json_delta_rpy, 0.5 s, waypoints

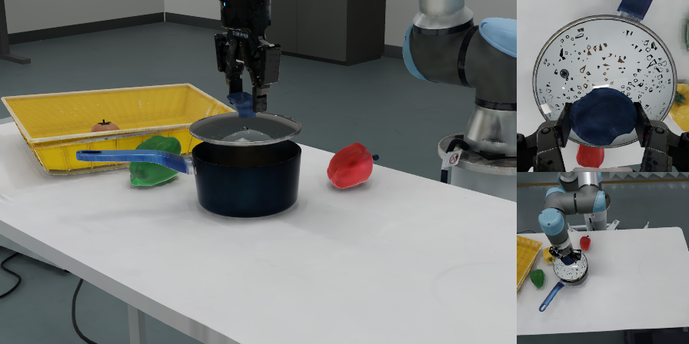R 550 183 164, 0 0 -100, 34 -94 0, 62. Camera 835 1411 479, -23 -92 -32, -97 24 -1

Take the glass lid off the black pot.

{"arm": {"position": {"x": -135.0, "y": 111.9, "z": -7.7}, "grip": 0.25}}
